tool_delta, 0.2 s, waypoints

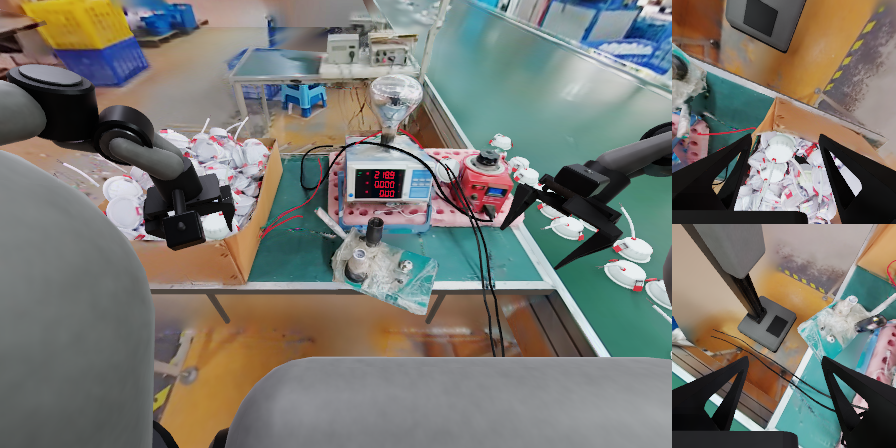R 306 329 278, -56 76 -32, -50 -1 86, 89. L -232 351 324, 1 100 0, -92 1 -38, 82. Base. Camera 556, 0 72 70, 100 0 0

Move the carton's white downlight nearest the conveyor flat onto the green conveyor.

R501501500500500498500 L500500500500500499499 B510503500
